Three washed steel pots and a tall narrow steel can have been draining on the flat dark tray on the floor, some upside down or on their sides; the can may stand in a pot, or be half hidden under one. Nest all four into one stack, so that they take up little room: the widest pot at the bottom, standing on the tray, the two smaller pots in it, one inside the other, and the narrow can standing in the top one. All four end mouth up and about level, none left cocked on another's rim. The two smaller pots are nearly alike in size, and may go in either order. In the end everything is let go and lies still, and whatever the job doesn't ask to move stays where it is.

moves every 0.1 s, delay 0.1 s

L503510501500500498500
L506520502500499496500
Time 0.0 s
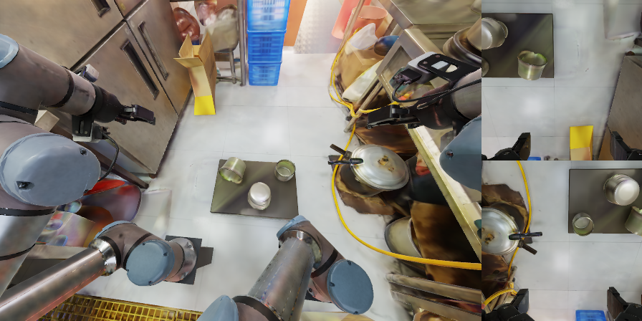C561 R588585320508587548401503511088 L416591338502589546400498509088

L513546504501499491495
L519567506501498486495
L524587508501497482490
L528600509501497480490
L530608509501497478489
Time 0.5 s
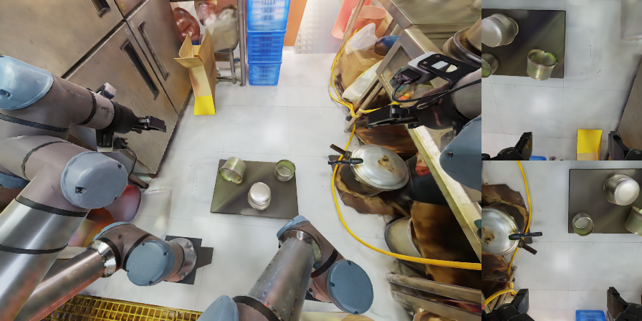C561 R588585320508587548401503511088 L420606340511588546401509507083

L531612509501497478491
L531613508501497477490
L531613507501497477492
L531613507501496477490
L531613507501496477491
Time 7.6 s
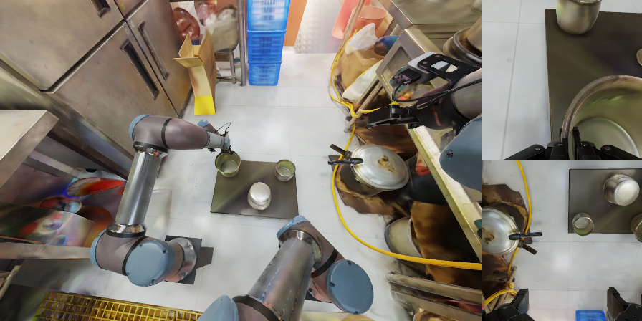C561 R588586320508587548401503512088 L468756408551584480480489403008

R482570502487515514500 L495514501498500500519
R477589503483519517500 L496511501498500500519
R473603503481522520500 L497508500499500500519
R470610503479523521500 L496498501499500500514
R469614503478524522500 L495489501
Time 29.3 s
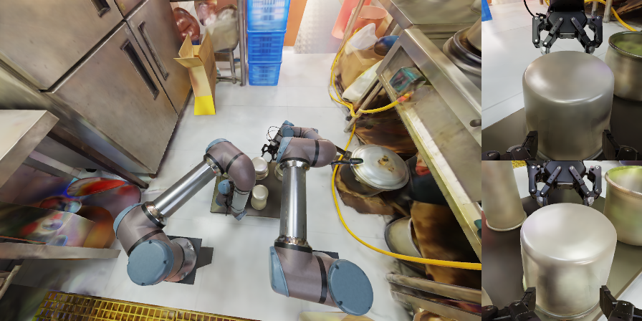C561 R531772398452573451428500570074 L504772370556561557571500430074

R505522506512498489500 L496546493506498494500
R501514502507499493500 L500533499504498496500
R500506501504500496500 L501520500502499498500
R500501502 L501511500
R500499502 L501507499
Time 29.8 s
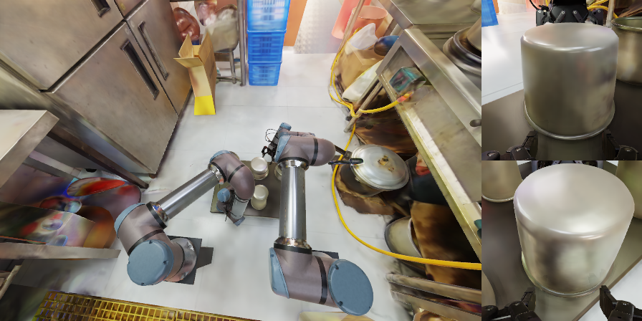C561 R532778399460581457427500569074 L504782369557555561573500431074

R501498502 L500504499
R501498502 L500503498
R501498502 L499503498
L499502499
hold
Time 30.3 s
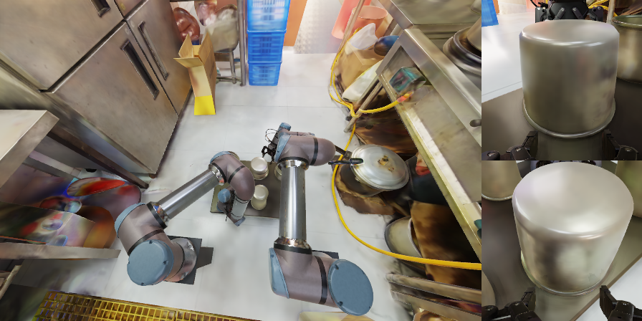C561 R533778399461582458427500569074 L504784369557555561573500431074

hold
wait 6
R498501497 L504499504
R496502495 L507499508
R494501493 L511499513
R492500491 L515499518
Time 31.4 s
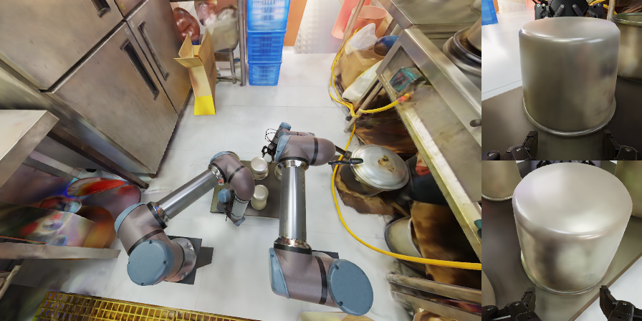C561 R532778399460582458427500569074 L504784369557555561573500431074

R492491492 L513499515
R492484492 L510499512
R492475492 L507499507
R491467491 L504498504
R489462488 L502498502
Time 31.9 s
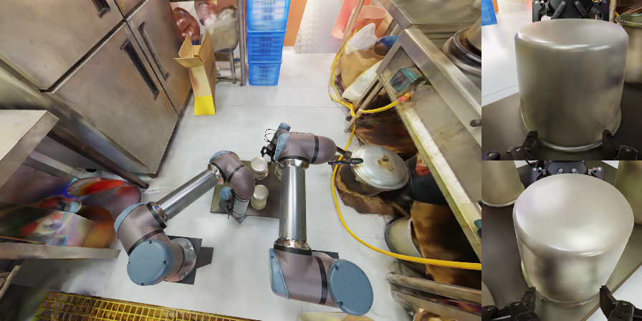C561 R530775397460582458427500569074 L507784373557555561573500431074

R486459486 L500497500
R483458482 L499497499
R480458479 L497497497
R477459475 L496497495
R474460472 L495497495
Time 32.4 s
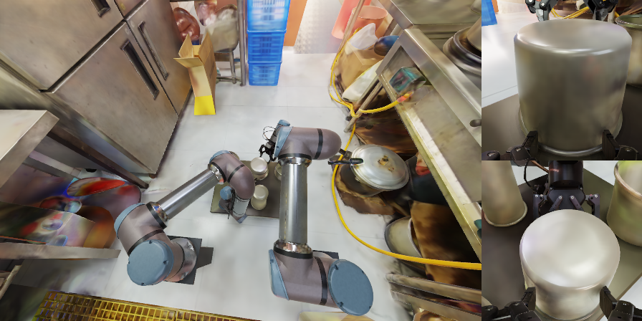C561 R526763393460582458428500569074 L507784373557555561573500431074

R472464470 L495498495
R471467468 L495498495
R469471466 L495499494
R467474464 L495500494
R466479463 L494500494
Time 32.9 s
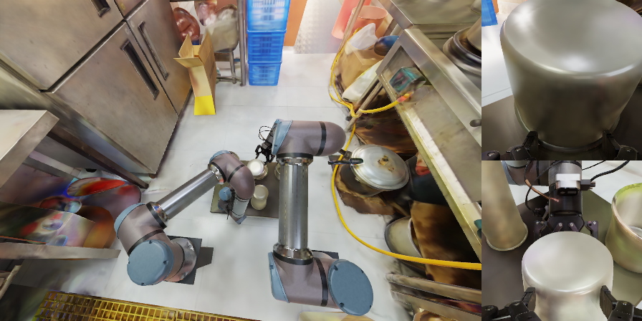C561 R517752383460582458428500569074 L505783372557555561573500431074

R466483462 L494501493
R468488464 L489499487
R470491467 L484496481
R474494471 L471483468
R477496474 L460472456
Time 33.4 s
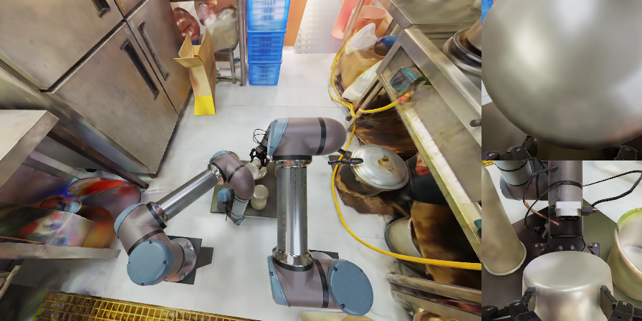C561 R508748374460582458427500569074 L503782369557555561573500431074

R480498478 L462471458
R481499480 L468473464
R484499482 L477484474
R485500484 L484495481499500500500
R489499487 L486508484498500502500
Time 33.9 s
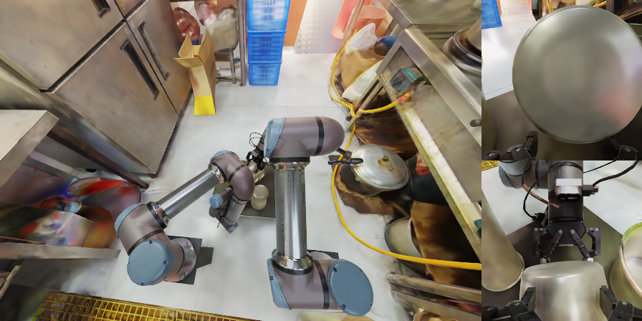C561 R502747367460582458427500569074 L492775358557555561573500431074

R491498490 L485518483496500504500
R497491497500499501500 L485526483495501505500
R502484503501499502500 L486529483494500505500
R508479510503496510495 L489526486495500504500
R512476516505494517495 L492522490497500503500
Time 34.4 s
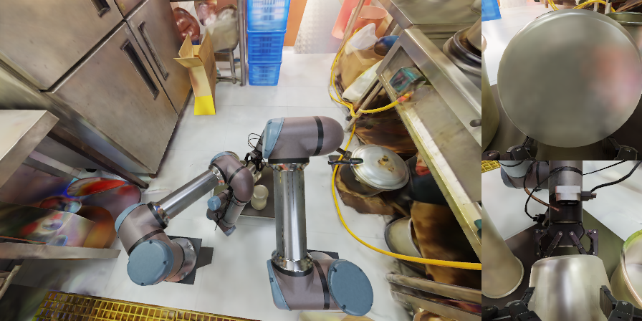C561 R500746366460581458427499568074 L489780354555559559573500431074

R515483521508490529489 L495515493
R516490525511488538489 L497510495
R516500526513486545486 L498506497
R515510525513485549487 L498503498
R514515525514484551485 L499502498
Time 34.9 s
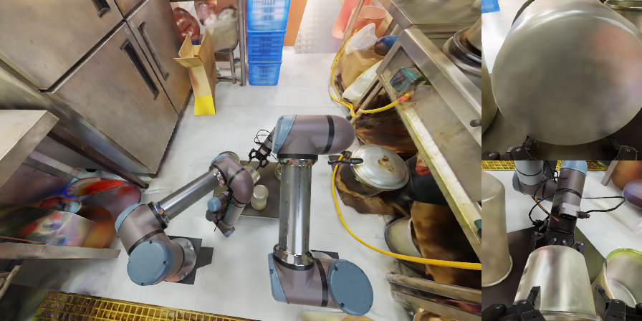C561 R505741372441570459425471559063 L487784352554561558573500431074

R513519525515484552486
R510522523515484553486
R508524521515484553487
R503522515513486548489
R499519509511488542490
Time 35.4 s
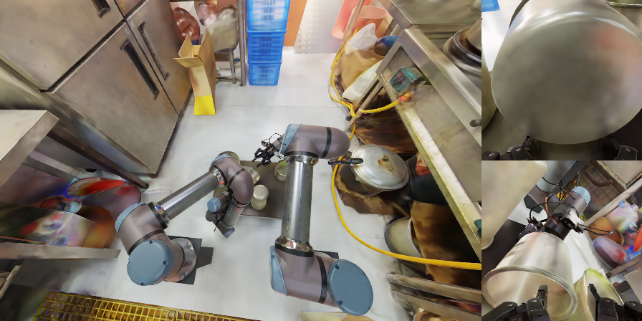C561 R508747379419537455444426539046 L487785352554561558573501431074

R497513504508492530494
R496509501505495520500
R497505499503497511500
R498503499501499506500
R498502498
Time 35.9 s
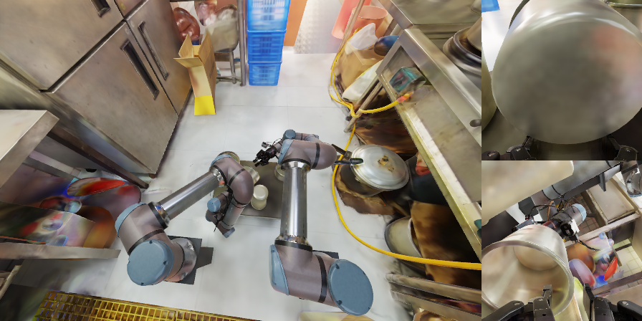C561 R508751381415516450466410527038 L487785352554561558573501431074

R498502498
R499502498
R499501499
hold
hold
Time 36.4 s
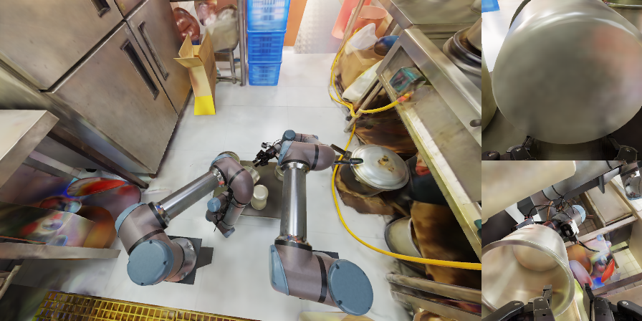C561 R507751381415515450468409527038 L487785352554561558573501431074

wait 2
R494501501499496500500
R487501501498492501500
R476502496498491501500
R467504489498490501500
R464504483499493501500
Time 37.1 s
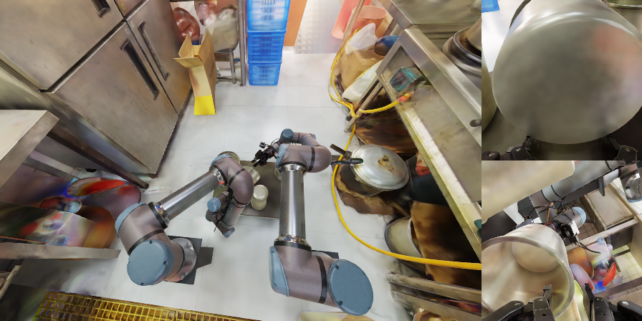C561 R505752381417514446467409527038 L487785352554561558573501431074

R465504480499495501500
R473503483
R481502487
R489498494500499500462
R494497497500500500462
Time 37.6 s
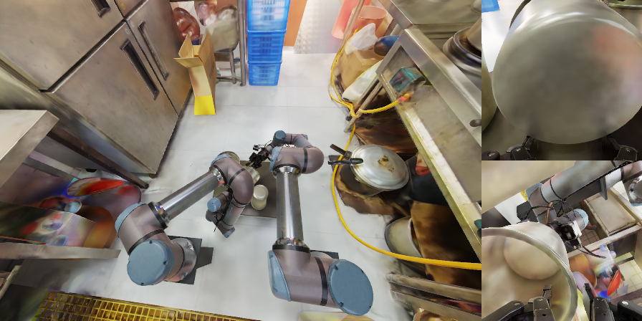C561 R495753376420512441467410527038 L487785352554561558573501431074

R497496499500500500462
R499495500
R499494501501500500476 L498500498
R500494501501500500492 L496500496
R499484499504500498493 L490498490
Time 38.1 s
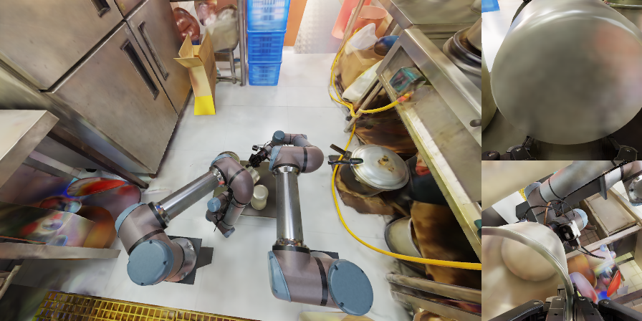C561 R494752375420512441466410527007 L487785352554561558573501431074

R497473498507500495493 L485497484
R493447494516500489493 L477483477
R489424491523500483493 L472468472
R483406488529500478493 L462448476
R478394486533500475493 L455431482
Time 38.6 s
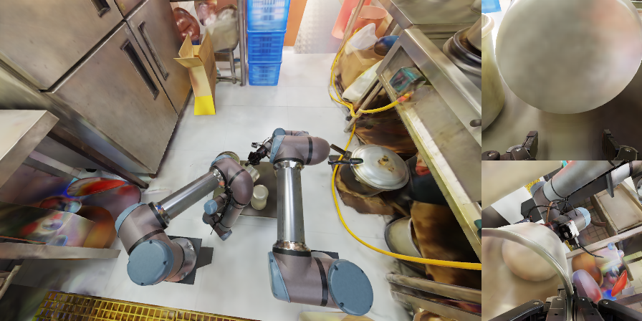C561 R493742375422525443459410517007 L482781347554561558573501431074

R472391486535500474493 L441424492
R468390488537500473493 L428424498
R461395493537500473493 L414432503
R455400498538500473493 L405439505
R445413507538501473493 L398445506
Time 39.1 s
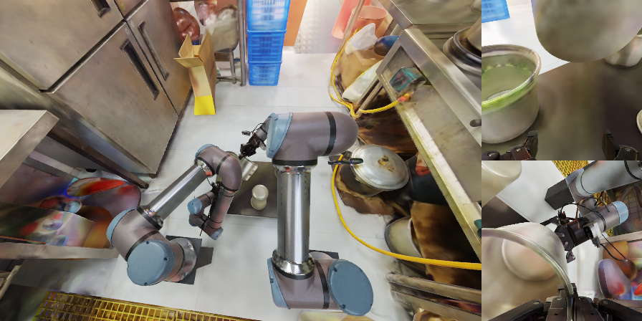C561 R484711371435564458435425487007 L463761345554562558573501431074

R436424515538501473493 L394449506
R427452524538501473493 L401453506
R420476531538501473493 L409456505
R420511532538501473493 L431466503
R423538532538500473493 L452474502
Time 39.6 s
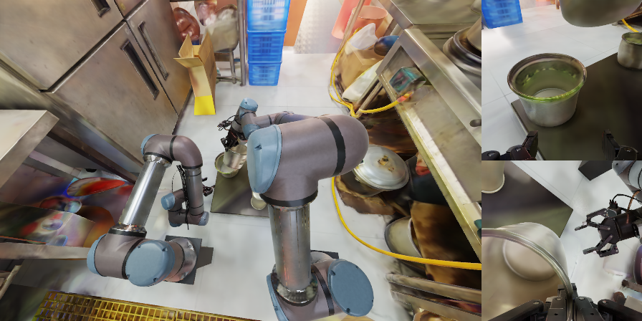C561 R465693376459590488417458463007 L434746348554562557573501431074

R434568524538500473493 L471484500
R444587517537500474493 L485491500
R459585510531500478493 L492495500
R472577505525500483493 L497497500
R483553502517500489493 L499498500
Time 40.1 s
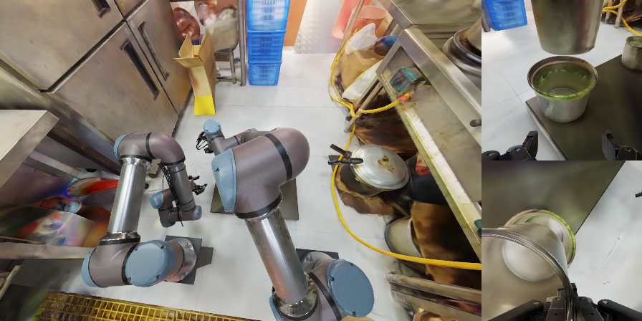C561 R446713383486596524411498455007 L424741349554561558573501431074

R491533501510500493493
R495518501506500496493
R498508501503500498493
R499504501
R499501501
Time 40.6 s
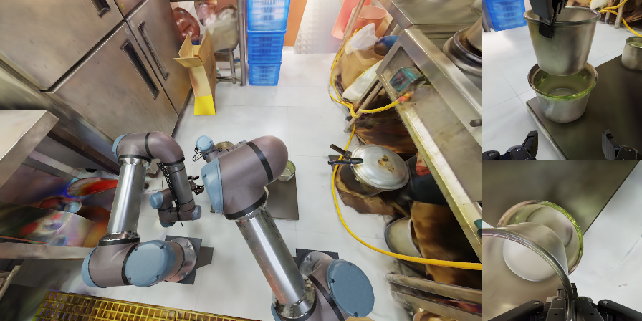C561 R443723383493594534411510455007 L424741349554561558573500431074

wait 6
R502503499
R503507498
R503522498
R504537497
R504556497
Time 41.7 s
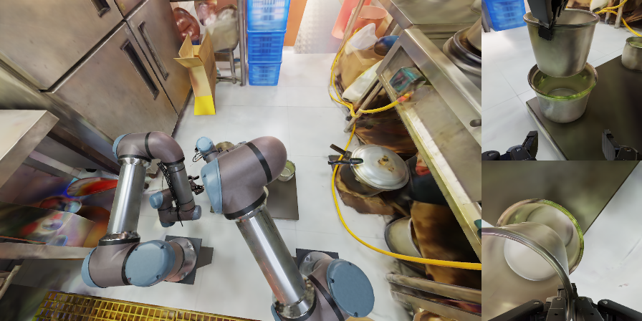C561 R443725383493593535411511455007 L424741349554561558573501431074

R503568498
R501571499
R501571500
R501559500
R501547500
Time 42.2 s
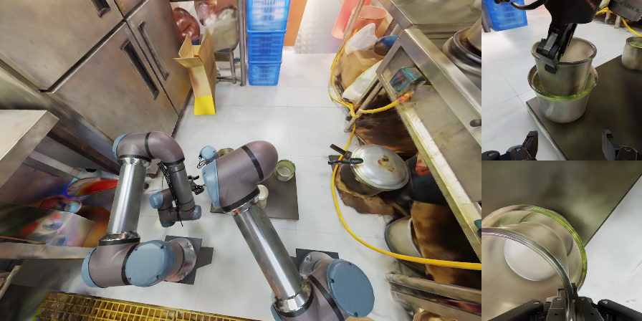C561 R444744383494594535411511455007 L424741349554561558573501431074

R501532500
R501520500
R500511500
R500506500
R500503500
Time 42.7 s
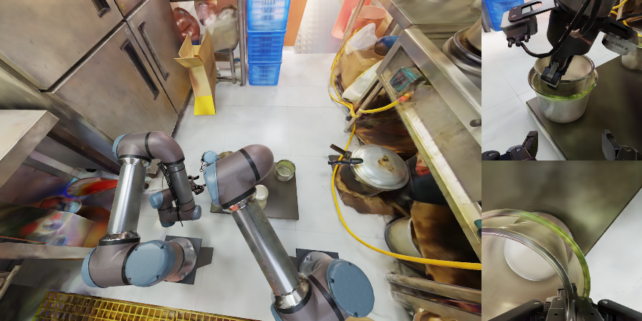C561 R444754383494594535411511455007 L424741349554561558573501431074

hold
hold
hold
hold
hold
R502499501499500499514
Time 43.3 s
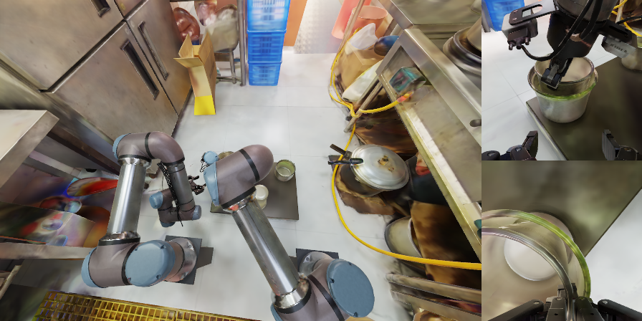C561 R444754383494593535411511455007 L424741349554561558573501431074

R503499501499500499507
R503495501499500499507
R503490501500500500507
R504473497500501500505
R507458493499501500505
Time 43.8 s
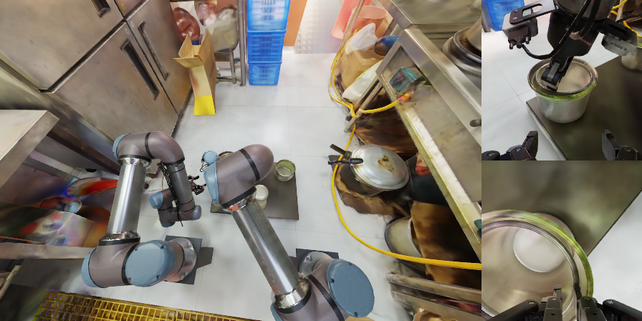C561 R444753383494594534411511455014 L424741349554561558573501431074

R525448491497505500509
R543443490495508500509
R568451491493512499506
R588461492492514499505
R602475494490516499505
